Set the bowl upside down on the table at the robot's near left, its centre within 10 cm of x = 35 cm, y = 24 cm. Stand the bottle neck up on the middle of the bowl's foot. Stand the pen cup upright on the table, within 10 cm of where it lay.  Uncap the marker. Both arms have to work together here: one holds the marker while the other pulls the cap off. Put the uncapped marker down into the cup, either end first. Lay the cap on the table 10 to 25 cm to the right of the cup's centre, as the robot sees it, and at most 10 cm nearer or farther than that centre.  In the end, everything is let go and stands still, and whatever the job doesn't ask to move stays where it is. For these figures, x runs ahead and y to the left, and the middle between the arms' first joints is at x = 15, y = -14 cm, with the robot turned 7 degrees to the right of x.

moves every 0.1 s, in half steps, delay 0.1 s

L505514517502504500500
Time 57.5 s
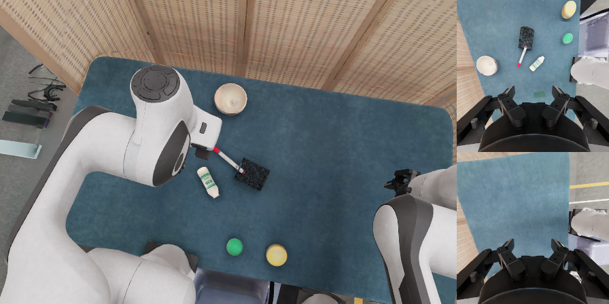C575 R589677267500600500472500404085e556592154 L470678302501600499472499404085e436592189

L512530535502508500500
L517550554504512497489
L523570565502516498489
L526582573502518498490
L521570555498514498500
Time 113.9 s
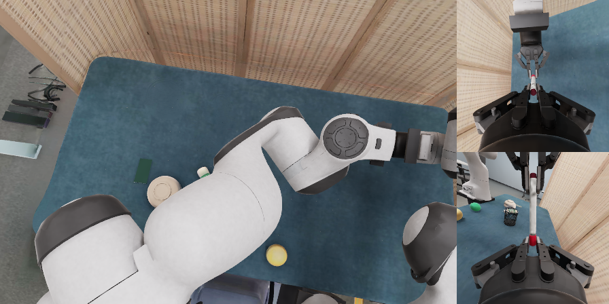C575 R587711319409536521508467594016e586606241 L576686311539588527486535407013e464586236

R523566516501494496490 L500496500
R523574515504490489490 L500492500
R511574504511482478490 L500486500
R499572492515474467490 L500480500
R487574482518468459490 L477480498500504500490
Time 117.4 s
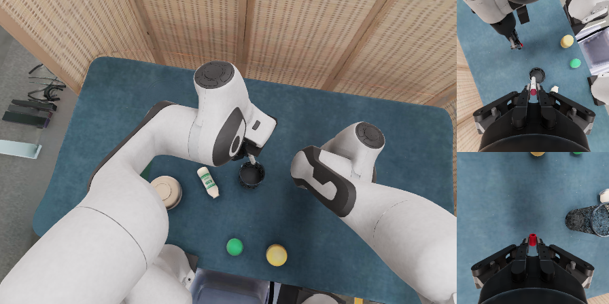C575 R558733296487599493404489528016e562589218 L509691304523596487447501415013e442584215

R470540464515484477490 L489508484
R483552472510492486490 L494502491
R495556483505498493490
R505558495503504495490
R509550503501506496490 L503498504
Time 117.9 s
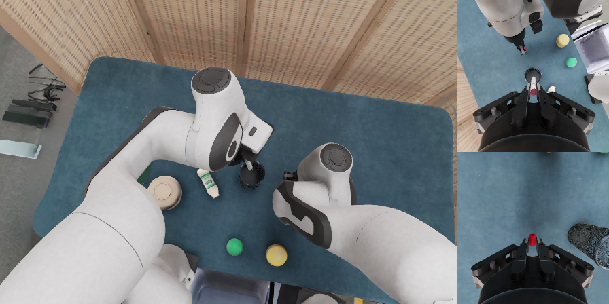C575 R552739290499600499401499515016e559589216 L507692301523596485446500416013e441584214

R509548505502506498490 L503500504
R507544505500506500490
R505540505500508500490
R507534507500508502490
R508532509500508502490
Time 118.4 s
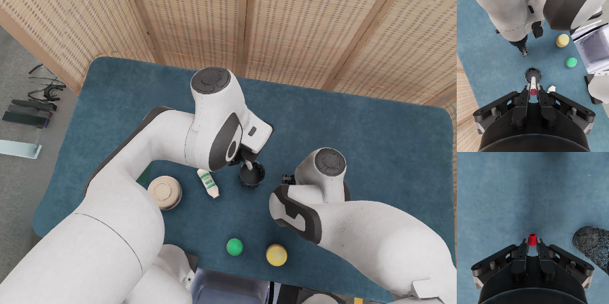C575 R553744289500600499401501515016e557591221 L507692301523596485446500416013e441585213

R508534511500506502490
R508530511502506500490
R506530513502506500490
R506530511500506500490
R504528512500508502490 L503500504
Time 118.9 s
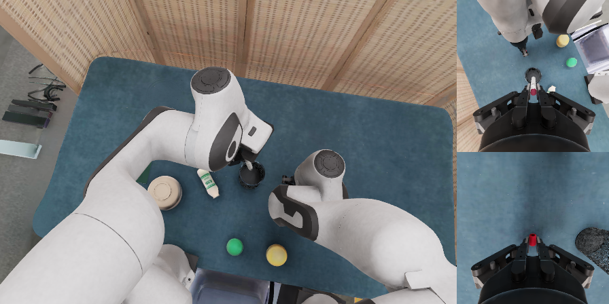C575 R553746289501600500401501515016e556592223 L507692301523596485446500416013e441585213

R504524512500508502490
R506522513500508502490
R506520513502506500490
R506518511502506500490
R506518511500506500490
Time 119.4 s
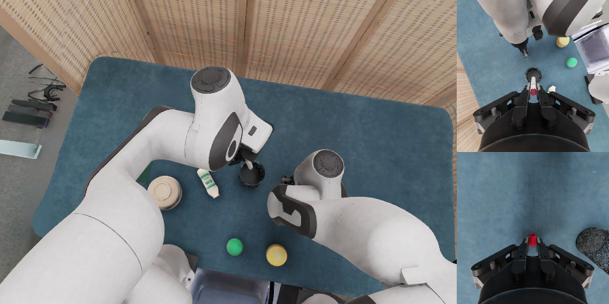C575 R553747289500600500401500515016e555593224 L507692302523596486446501416013e441585213

R506518509
R505514507
R503508506
hold
hold
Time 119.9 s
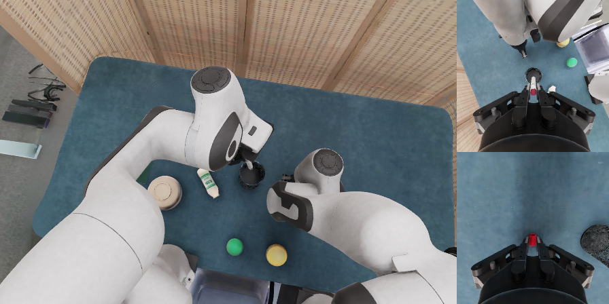C575 R554750291501600499402501518016e554595227 L507692302523596486446500416013e441584214

R498494498
R498494498
R500494498
R500494498
R500494498
R500494498
R500494498
R500494498
R500494498502500502517 L502520498
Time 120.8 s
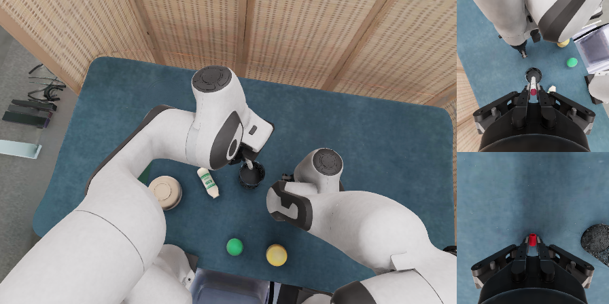C575 R554750291501600499402501518016e554595227 L507692302523596485446500416013e441584214

R500494498502500502517 L501540496
R499476496500500502517 L503568495
R499460494500500500507 L507592493
R501460492 L509582492
R504440487 L514580490
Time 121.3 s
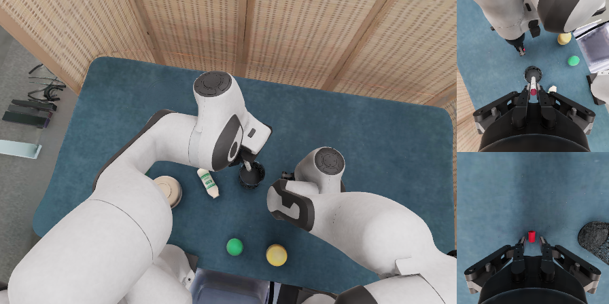C575 R553747292499600501402499518033e555593225 L507700302522596484446499416013e443584218

R503422481 L519574491
R503412479 L521572491
R510404476498502498516 L519566491
R522402472498502498516 L516560489
R532406470498502498514 L515552491
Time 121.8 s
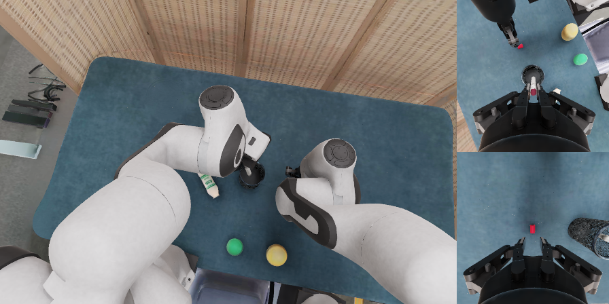C575 R554735293499600501401499517034e561588215 L508711301522596484446498416013e448584225

R546412470497502496525 L515542491
R558418470497502496524 L513534492
R566428469497502496522 L513528492
R566438471497502494521 L513526490
R562448472499502494513 L513524490
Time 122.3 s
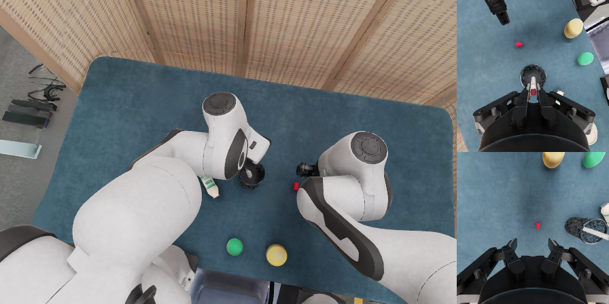C575 R562717291498600501402497517073e571584198 L509719301522596483446498416013e451584231

R544468474499500494511 L513522490
R529486479497498494500 L511522490
R517500481497498494500 L511516492
R514508484497498492500 L509512492
R514508484497498492500 L509510492
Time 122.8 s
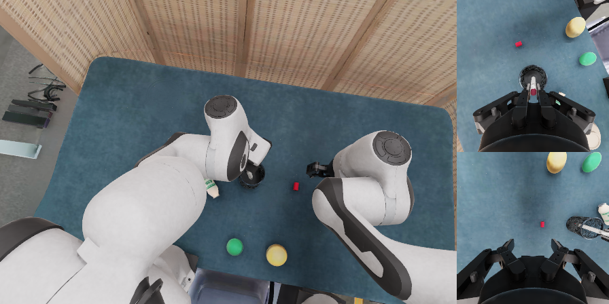C575 R567711290497600501402497519085e575584190 L510721300522596483446498416013e453584233

R514508486497498492500 L509506492
R512506488497500494500 L507506493506498497519
R509502492 L505506493504498497519
R504500497 L503504493502500498519
L499500496500500500510
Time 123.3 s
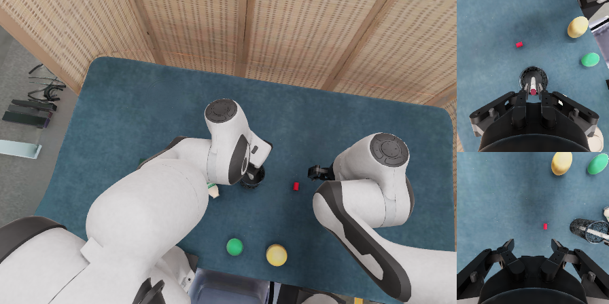C575 R569712288500600500401500517085e575584190 L511722299523596485446500416027e453584233

R498496500 L500498500
R496496501
R496498501
R496498501
hold
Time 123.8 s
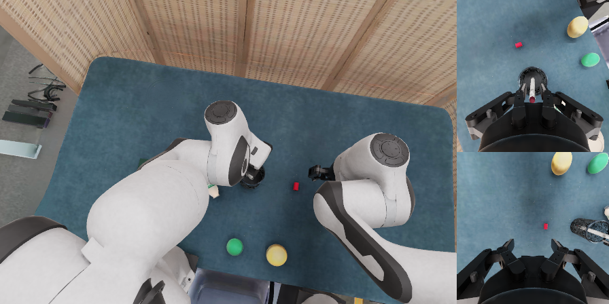C575 R569712288500600500402500518085e575584190 L511723299523596485446500416032e453584233

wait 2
L495474505
L489452510
L475426508502504502516
Re486498500 L456406505505508505516
Re486498500 L444398503505508507515
